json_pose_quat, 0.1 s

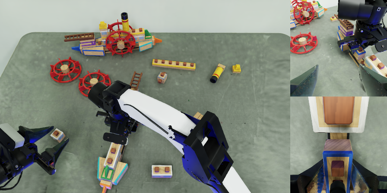R 339 63 40, 17 -4 -98, 24 97 0, 31. L 234 230 181, 74 -54 -40, -59 -81 1, 59. Camera -7 -8 715, 57 0 -82, 1 -100 0
{"right": {"position": [0.339, 0.063, 0.040], "rotation": [0.088, 0.122, 0.989, -0.012], "gripper": 0.031}, "left": {"position": [0.234, 0.230, 0.181], "rotation": [0.172, 0.797, -0.258, 0.519], "gripper": 0.059}}

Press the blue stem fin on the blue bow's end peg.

{"right": {"position": [0.337, 0.062, 0.031], "rotation": [0.086, 0.121, 0.989, -0.016], "gripper": 0.000}, "left": {"position": [0.234, 0.230, 0.180], "rotation": [0.171, 0.797, -0.258, 0.519], "gripper": 0.060}}
